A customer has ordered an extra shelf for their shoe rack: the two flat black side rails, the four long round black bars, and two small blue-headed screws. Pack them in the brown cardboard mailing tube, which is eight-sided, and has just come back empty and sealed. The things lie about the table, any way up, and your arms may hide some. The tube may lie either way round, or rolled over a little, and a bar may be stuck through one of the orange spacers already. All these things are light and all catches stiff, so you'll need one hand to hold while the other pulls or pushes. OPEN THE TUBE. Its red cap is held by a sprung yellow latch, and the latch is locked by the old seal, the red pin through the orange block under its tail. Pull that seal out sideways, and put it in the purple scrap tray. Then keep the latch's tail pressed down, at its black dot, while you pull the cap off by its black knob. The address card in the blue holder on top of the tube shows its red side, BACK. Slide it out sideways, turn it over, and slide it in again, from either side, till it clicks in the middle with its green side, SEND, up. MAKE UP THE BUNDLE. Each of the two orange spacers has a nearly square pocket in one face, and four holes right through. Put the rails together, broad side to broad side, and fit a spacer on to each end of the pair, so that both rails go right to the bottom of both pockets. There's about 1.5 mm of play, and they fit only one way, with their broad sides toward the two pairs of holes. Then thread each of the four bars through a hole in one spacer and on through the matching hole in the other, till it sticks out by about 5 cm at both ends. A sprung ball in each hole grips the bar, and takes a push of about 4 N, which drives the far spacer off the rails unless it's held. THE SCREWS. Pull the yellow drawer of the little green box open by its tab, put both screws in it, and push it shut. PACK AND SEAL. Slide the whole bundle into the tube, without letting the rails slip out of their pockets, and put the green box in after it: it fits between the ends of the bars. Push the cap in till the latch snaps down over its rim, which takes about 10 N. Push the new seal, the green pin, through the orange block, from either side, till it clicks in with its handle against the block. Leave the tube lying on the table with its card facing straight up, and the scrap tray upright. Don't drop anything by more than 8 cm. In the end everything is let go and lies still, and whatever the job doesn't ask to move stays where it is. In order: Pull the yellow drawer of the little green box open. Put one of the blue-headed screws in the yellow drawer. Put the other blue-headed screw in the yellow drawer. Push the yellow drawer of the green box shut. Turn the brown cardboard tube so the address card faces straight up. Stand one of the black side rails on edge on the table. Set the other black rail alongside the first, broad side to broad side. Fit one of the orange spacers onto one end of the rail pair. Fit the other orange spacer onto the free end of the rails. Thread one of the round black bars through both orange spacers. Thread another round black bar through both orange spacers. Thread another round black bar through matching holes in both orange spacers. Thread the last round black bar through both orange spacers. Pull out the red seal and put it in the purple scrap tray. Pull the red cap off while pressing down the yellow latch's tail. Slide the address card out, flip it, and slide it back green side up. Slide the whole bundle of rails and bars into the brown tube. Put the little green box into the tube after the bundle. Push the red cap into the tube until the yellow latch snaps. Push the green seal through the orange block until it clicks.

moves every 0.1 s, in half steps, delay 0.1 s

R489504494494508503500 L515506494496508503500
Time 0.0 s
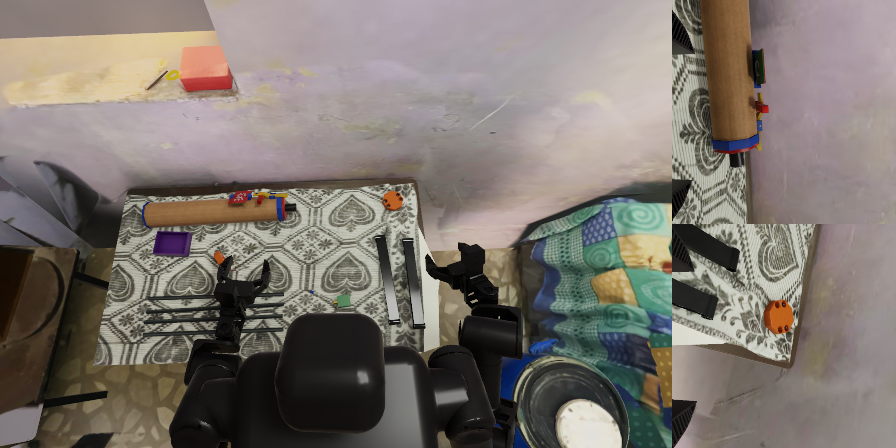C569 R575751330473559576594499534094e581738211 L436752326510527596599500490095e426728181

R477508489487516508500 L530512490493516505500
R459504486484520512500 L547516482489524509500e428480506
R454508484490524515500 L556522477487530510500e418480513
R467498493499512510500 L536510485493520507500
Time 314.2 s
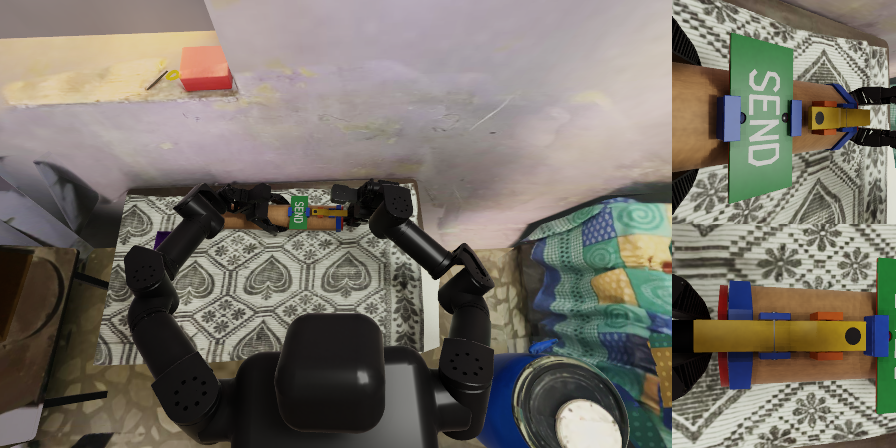C569 R510776361467594501501500600026e576719292 L460777362571571499498500400078e397700286

R511502506500502498540 L494500499498498500518
R508500503500502500540 L496500501500500500515
R502500500500502500540 L498498502500500500508
R502500500500502500534
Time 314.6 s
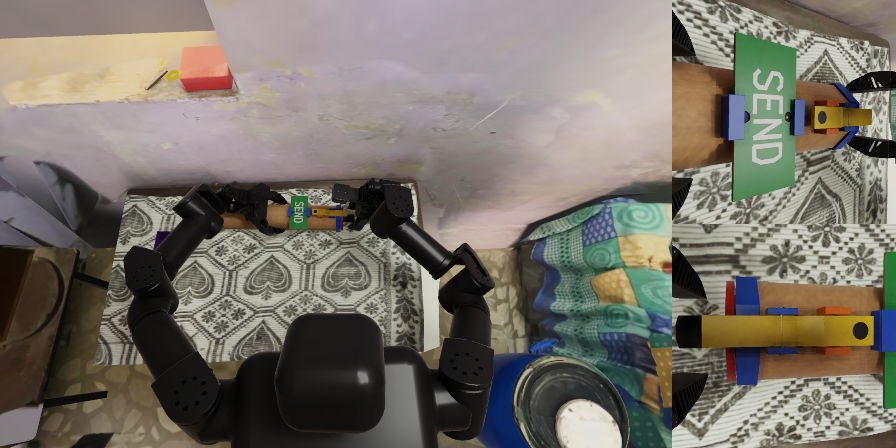C569 R511776362468595502502499600071e577719292 L459777362571571499498500400095e397700286

R502500500500500500523
R502502498500500500511
R502502498
hold
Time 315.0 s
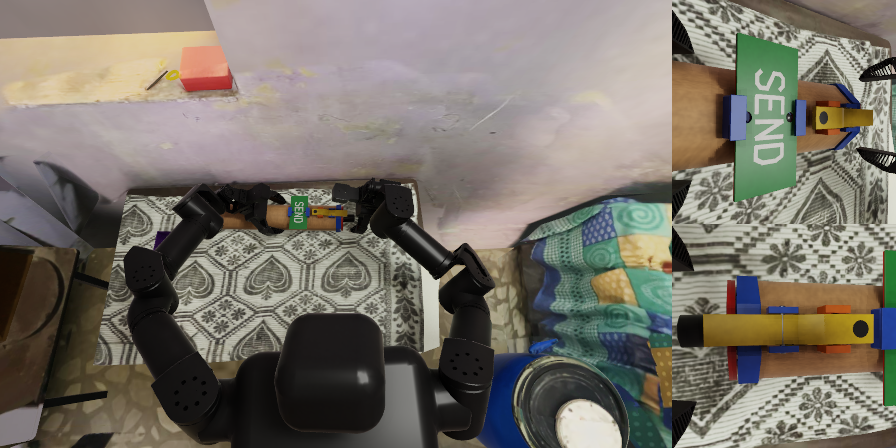C569 R511776362468595502502499600095e577719291 L459778361571571499499500400095e396700285

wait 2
R494496499498500512500 L482480502
R486488498499500522500 L464460501
R484480498500500530500 L441440502
R478476497501498536500 L436426497
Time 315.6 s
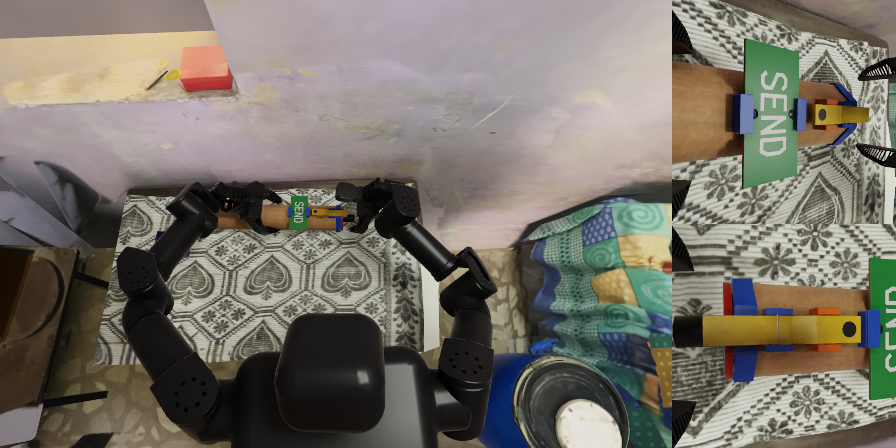C569 R508774362455589501502499600095e579721289 L453771361571571498498499400095e392697283

R484480498500500532500 L474438468503502504500
R488484498500500528500 L516456438503506506500
R490488499499500520500 L552476410501510506500
R498494500498502512500 L556486403501510506500
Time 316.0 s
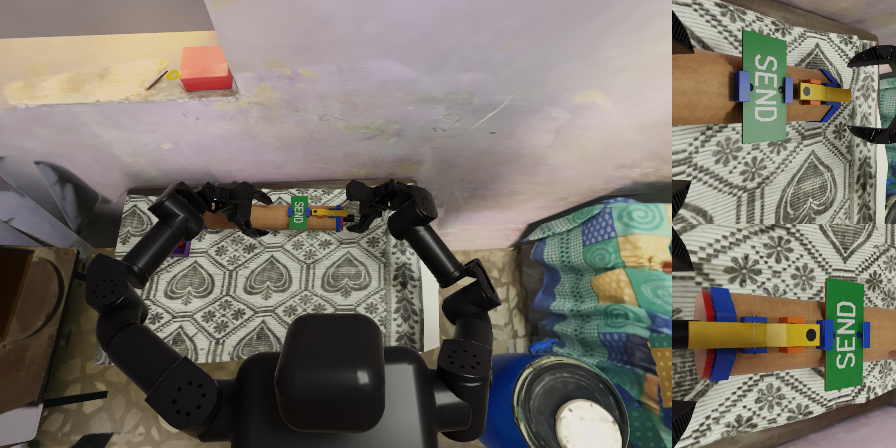C569 R505770361439579501501499600095e581724285 L451762352568573497497500400095e384691276

R498496500499500506500 L558492399501512506500e468496455
L558496401503510506500e475502460
L562498399503510506500
L560498399501510506500
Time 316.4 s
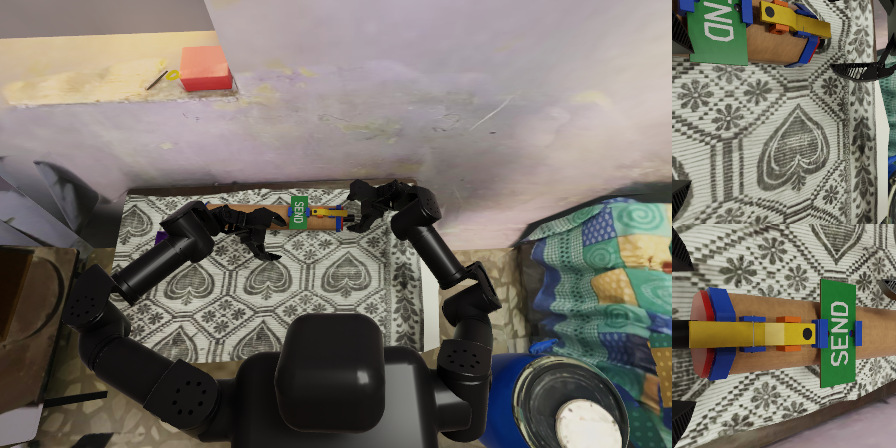C569 R505769361436577501501500600095e581725284 L463761332564577494490500400095e377688268

L560498399501510506460
L556498401501510508460
L558498401501510506460
L558498401501510506460e504516501
